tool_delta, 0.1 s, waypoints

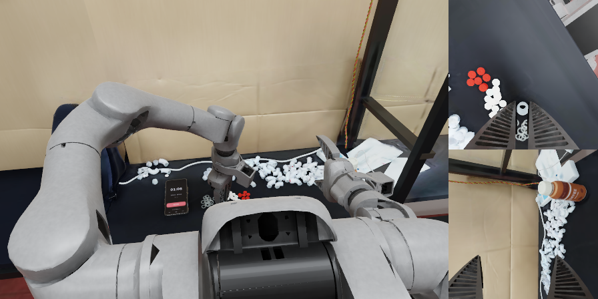R 244 593 639, -8 38 92, 3 93 -38, 119. L -31 832 701, -8 100 5, -51 0 -86, 18. Camera 856, -2 65 76, 100 3 0

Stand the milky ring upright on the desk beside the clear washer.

L504501504500500500496
